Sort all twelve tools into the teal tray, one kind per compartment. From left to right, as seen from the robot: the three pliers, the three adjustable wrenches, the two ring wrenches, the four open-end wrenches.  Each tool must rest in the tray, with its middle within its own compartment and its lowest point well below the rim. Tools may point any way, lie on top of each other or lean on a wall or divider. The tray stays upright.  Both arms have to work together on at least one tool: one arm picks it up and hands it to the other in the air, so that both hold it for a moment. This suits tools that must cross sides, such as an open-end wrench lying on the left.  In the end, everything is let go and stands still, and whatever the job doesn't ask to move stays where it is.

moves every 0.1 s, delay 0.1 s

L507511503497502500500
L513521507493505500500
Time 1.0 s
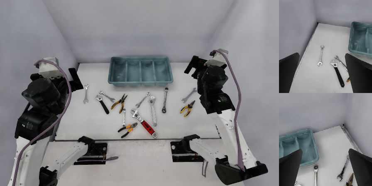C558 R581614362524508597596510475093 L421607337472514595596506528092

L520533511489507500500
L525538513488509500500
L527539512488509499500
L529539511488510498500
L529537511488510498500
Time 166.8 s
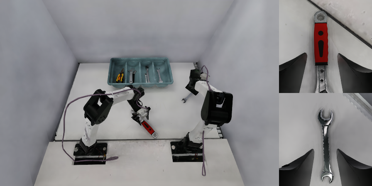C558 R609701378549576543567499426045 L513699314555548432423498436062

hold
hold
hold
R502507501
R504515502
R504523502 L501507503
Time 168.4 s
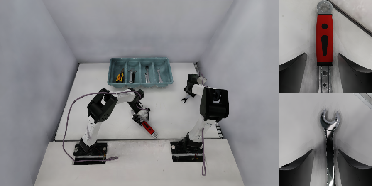C558 R610712381549573547567502426045 L514710315557547433424498434062

R500516492495500501500 L497511497
R500516492495500501500 L496510497
R500516491494500501500 L495510497
R500516491494500501460 L495510496500500501460
R500515491494500501460 L495510496500500501460
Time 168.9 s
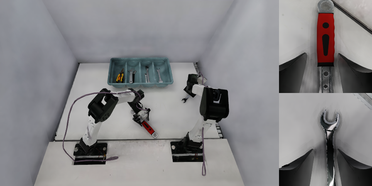C558 R611712381551573546567501425033 L515710316558547433425499434051

R499515491495499502468 L495510496500500502460
R495513492495498503486 L495510497501500502468
R495513492495498504486 L495510498501500502468
R496513491495499503486 L495510497501500502468
R496505491495499503490 L495503497
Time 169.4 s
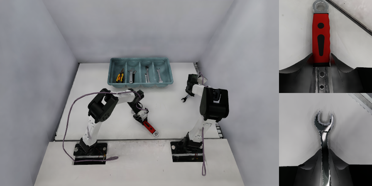C558 R611712381552572546566500425015 L515710315558546433425498434033

R496497491495499503490 L495496497
R496498491495499503490 L495496497
R496498491495499503490 L495496497
R496498492495499503490 L495496498
R496497493495499503490 L495497497
R496497493496499503490 L495497497
R496497493496499503490 L495497497
R496498492496499503490 L495497497
R497498492496499502490 L495497497
R497498492496499502490 L496497498
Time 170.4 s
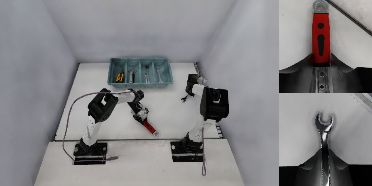C558 R611712381551573545566500425015 L514710315558546433425497434033

R497498492496499502490 L497497499
R497498492496499503490 L499497500
R497498492496499503490 L500497500
R497498493496499502490 L500497500
R497497493496499502490 L500497500
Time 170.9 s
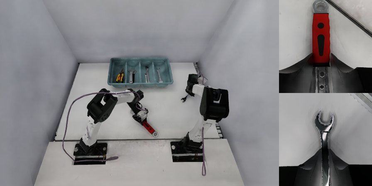C558 R611712381551573546567501425015 L513710315557547433425497433033

R497497493496499502490 L500497500
R497497493496499502490 L500497500
R497497493496499501490 L500497500
R497497493496499501490 L500497500
R497497493496499501490 L500497500
R497497494496499502490 L501497500
R497497494496499502490 L501497500
R497498494497499501490 L502497500
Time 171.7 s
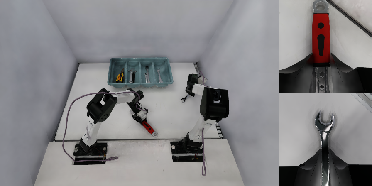C558 R611712381550574545567500426015 L513710315557548433425496434033

R498497495 L502497501
R498497495 L502497500
R498498495 L502497501
R498498495 L502497500
R498498495 L502497501
R498498495 L502497500
R498498495 L502497501
R499498496 L503497500
R500498496 L503497500
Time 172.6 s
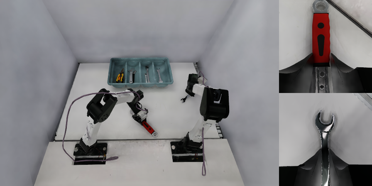C558 R610712380549575544567500426015 L513710315557548433425496434033

R500498497 L503497500
R499498497 L502497501
R499498497 L502497501
R499498497 L502497501
R500498497 L502497501
R500498497 L503497501
R500498498 L503497500
R500498498 L503497500
R500498499 L503497501
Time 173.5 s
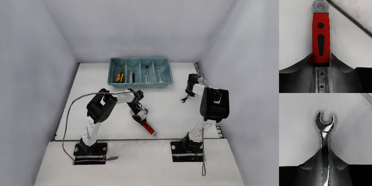C558 R610712379549576544567500426015 L513710315557548433425496434033

R500498498 L502497501
R500484500 L503483502500497498490
R501471501501500500490 L504469503501494497490
R497451508503498499490 L504451510501487497490
R494433518506496498490 L505439518502481497490
R487428532511492497490 L505446526501478497490
R479433539512488497490 L505460530500477498490
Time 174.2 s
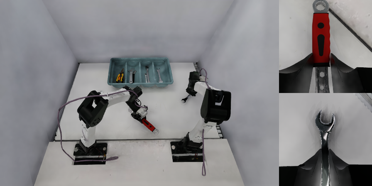C558 R609702379546579542569498428015 L512693317565550443435498424033

R474449536510485497490 L504477529498479499490
R470460534507483497490 L505484530498480500490
R470462536508482497490 L505482532500480499490
R471462538509483496490 L507477533502481497490
R469463541509482496490 L507472535504480495490
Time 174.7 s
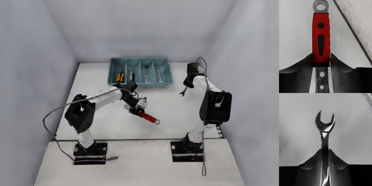C558 R597690387536577553582501443015 L510687324575552459457492410033

R468465542509482497490 L507470536504480495490
R469469541508482497490 L507472536505481495490
R467471541508482497490 L507472538505480496490
R466472542508481497490 L507472539506480496490
R466472542508482497490 L507472539506480496490
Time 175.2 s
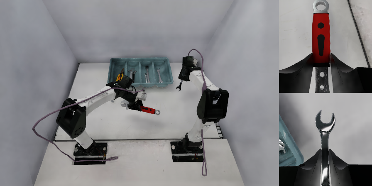C558 R585682397525575562592501462015 L509679332581554477479490403033

R464474543509482498490 L507470541507480495490
R463475543509483498490 L507467544508479495490
R464477542509484498490 L508466545509480494490
R462479543509484498490 L508465548510479494490
R461481543509484498490 L509462551511479493490
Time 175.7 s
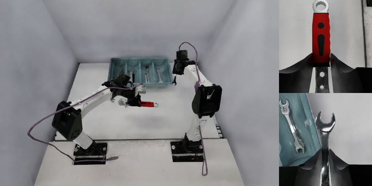C558 R572678408512574567598502481015 L506676339582558494502486401033

R462482542509485499490 L509460553513479493490
R460484542509485499490 L509458557514479492490
R460485542509485499490 L509459559515478492490
R461486541509486499490 L508460559515479492490
R465497539508487499490 L508461561515478493490
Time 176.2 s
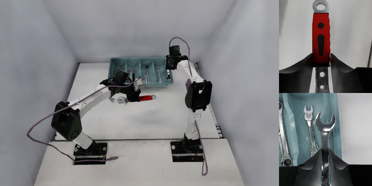C558 R558678420500573569600502499015 L504674348578561512526485405033

R469508536506488499490 L508462563515477493490
R475514532505490499490 L508464562515478493490
R483522528504493499490 L508468564515478493490
R488525524504496500490 L507471565514477494490
R491523523505497500490 L507472565514478495490
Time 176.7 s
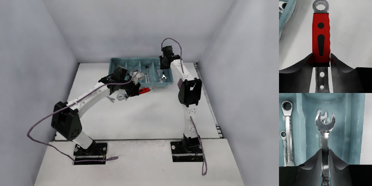C558 R551690425494576564600500508015 L502671358572563530547488413033

R492523525506498501490 L505470570514475495490
R493526527507498501490 L504467575515472495490
R493514526508499501490 L505468565515477494490
R494510525510499501490 L502470567515476495490
R495506524510499501490 L500471569514474495490
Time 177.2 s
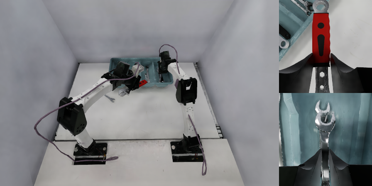C558 R551704426494581559600500509015 L500670370560566546567491426033

R494505525512499501490 L499472578514471496490
R495503523511499501490 L500472568514476495490
R496508520510499501490 L497476567514475496490
R496505519509499501490 L498477554513480496490
R495501520510499501490 L498478562514479496490
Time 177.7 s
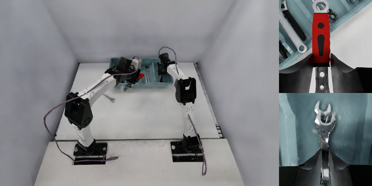C558 R550707428494579561600501509015 L498670384545567559583494444033

R496499517508499501490 L497480569514477496490
R496499517508499500490 L496480569514477496490
R497499516507499500517 L494483572514476497490
R496499516507499500517 L491485571513475498490
R496499516507499500516 L492483568513476498490
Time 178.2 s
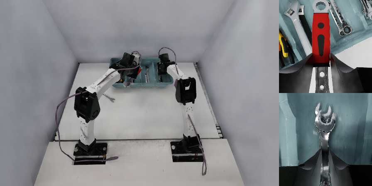C558 R550708428494578562600501509022 L496672397532568566592495460033

R497496516507499500500 L492492565512478498490
R497494516507499500500 L490502560510479499490
R497493516507499500500 L491508556508481499490
R496493516507499500500 L493515550507485500490
R497493516507499500500 L495518542506489500490
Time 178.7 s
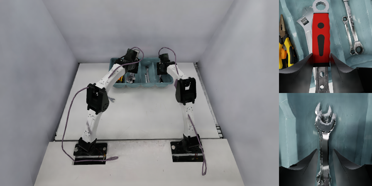C558 R550708428494578562600501509030 L494679412517571569598497478033

R496493516507499500500 L496514534506492500490
R497492516507499500500 L499507531509494499490
R497493516507499500500 L500501531511495498490
R496493516507499500500 L501496530513495497490
R497493516507499500500 L502497530513495497490
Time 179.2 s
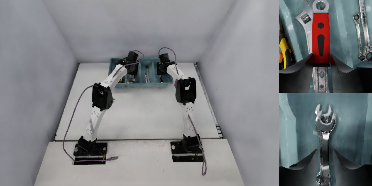C558 R550707428494578562600501509030 L492690415512576563598499482033

R497493516507499500500 L503500530513495497490
R497493516507499500500 L503499530514496497490
R497493516507499500500 L504498531515496497490
R496493516507499501500 L503497529514496497490
R497494514507500501500 L502493526513496498490
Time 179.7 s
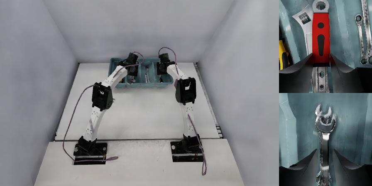C558 R550707429493578562600500510030 L493694416513575564599498483033

R497495511506500501500 L500492523511496499490
R498496509505500500500 L500492521511496499517
R498498507504500500500 L500492521511496499517
R498498506503500500500 L500492521510496499516
R498498506503500500500 L499491520510496500500
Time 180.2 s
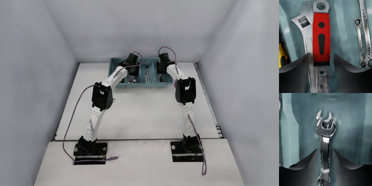C558 R550706431493576565599501510030 L493694417514574566598497483049

R498498506 L499491519509496500500
R498498506 L499491519509496500500
R498498506 L498491519509496500500
R498498506 L498488519509496500500
R498498506 L498485519509496500500
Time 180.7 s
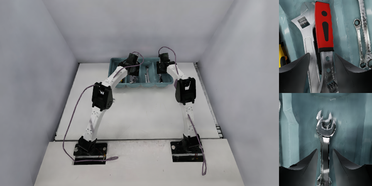C558 R550706431493576565599501510030 L493694417514574566598497483049

R498498506 L498485519509496500500
R498499505 L498487519509496500500
R498498504 L498491518509496500500
R498498502 L498493517508496501500
R499498502 L497493517508496501500
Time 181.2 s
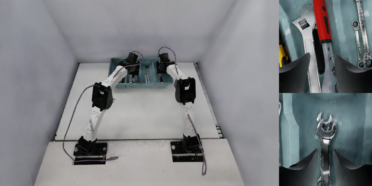C558 R549706432493575566599501510030 L494692418514573567598497483049

R499498502 L497493517508496501500
R499498501 L498493517508496500500
R499498501 L498493517508496500500
R499498501 L498493518508496500500
R499498501 L498493518508496500500
R499498501 L497493518508496501500
R499499501 L498493518508496500500
R499499501 L498492518508496500500
L498492518509496500500
L498492518509496500500
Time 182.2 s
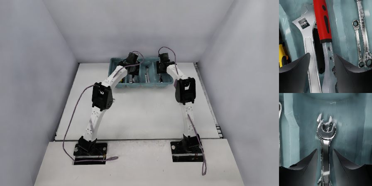C558 R549706432493574566599501510030 L493692417514573567598497483049

L498492518509496500500
R499486498502500500500 L497479514510496500500
R499472497503500500500 L496466510510496500500
R500451493505500500500 L486452501510496500500
R500430491507500501500 L476441491510496500500
R497418487508499501509 L465449486509495500500
R497427489508499501509 L471465494508495500500
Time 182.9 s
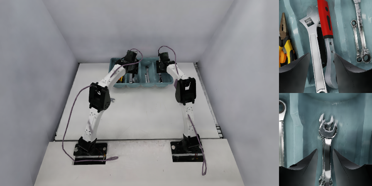C558 R548699431492573568599501511033 L489680412513571569599497485049

R493433487507498501507 L469481499506495501500
R490444484505498500500 L471495502505496501500
R482454478503497500500 L465504494502497503500
R474456474503495500500 L460497492504497502500
R470456473504494501500 L461486496507498501500
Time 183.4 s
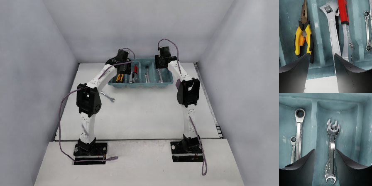C558 R542684428488568572599501516039 L474678405507574567600498491049

R468464471504494501500 L463482497508499500500
R468475469502494500500 L465485497508500500500
R469483471501494500500 L466491496506500500500
R467485474502494500500 L465495494505500501500
R467483475502494501500 L464494495505500501500
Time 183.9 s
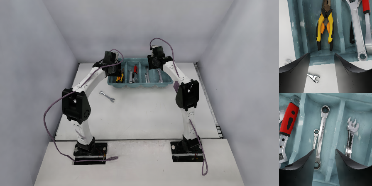C558 R526678419479567571596501527039 L458674397505573568600498495049

R469479476503495501500 L465494495505501501500
R469476477504495502500 L464494495504501501500
R468476476504495502500 L464494494504501501500
R469477476504495502500 L465496494504501502500
R468478476504495502500 L464498492503501502500
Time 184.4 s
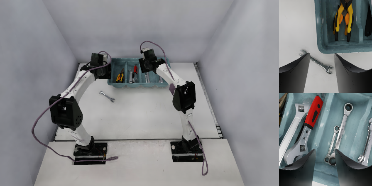C558 R510677411471567569592501538039 L442672390503574567600497499049

R468479476503495502500 L463498491502501502500
R470479477503495502500 L463499492502502502500
R469478477503495503500 L462500489501502503500
R468476478503495503500 L463502488500502503500
R468475479504496503500 L464502487500502503500
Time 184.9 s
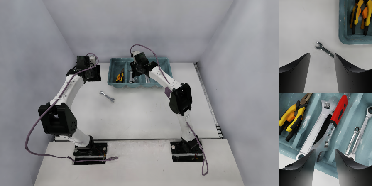C558 R495676402463566565588501548039 L427670382500574567600497503049

R466474480504496503500 L463502487499502502500
R466481479502496503500 L462503487499502502500
R468487480501496502500 L463503487499503502500
R468495480499496501500 L466505488499503503500
R468503479498495499500 L468505488499504503500
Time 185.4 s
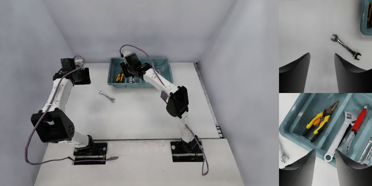C558 R480667395454560566582501557039 L413668375498575566600497506049

R469507479497496498500 L471505491499504502500
R469506478497495498500 L476505494499504502500
R468503478497495498500 L481505497499504502500
R470501479498496499500 L486504500500504502500
R471504475498495498500 L491503503501504502500
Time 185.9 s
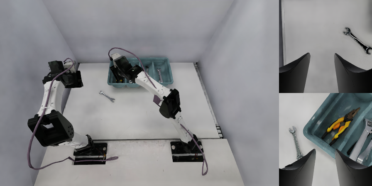C558 R462666387446558561575501566039 L402669369497577564600498507049

R474510471497494497500 L494501506502504502500
R478510473497495497500 L496501508502504502500
R477514473498495498500 L497502509502503502500
R476516474498494498500 L496502509502503502500
R478517478498494498500 L496502509502502502500
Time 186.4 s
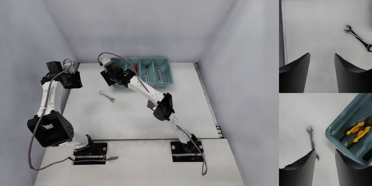C558 R450667376440558555568501573039 L402668368498577564600498506049

R477528486499494499500 L496502509502502502500
R477536494499494499500 L496502509502502502500
R481535500500495500500 L496502509502502502500
R484540504500495500500 L496502509502502502500
R488544504501495500500 L496502509502502502500
